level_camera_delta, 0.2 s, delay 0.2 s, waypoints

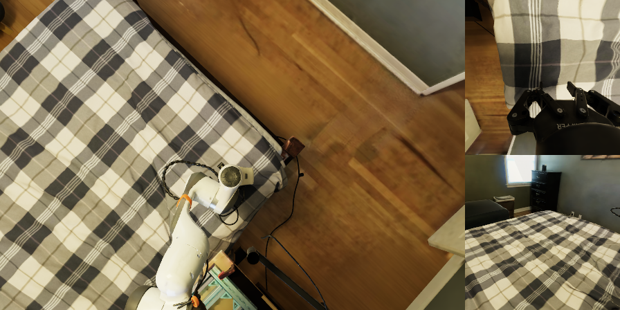R -4 1287 -2, -1 100 0, -71 -1 71, 65. Camera 1445, 0 100 7, 100 0 0

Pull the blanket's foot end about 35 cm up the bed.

R504526505500500500501
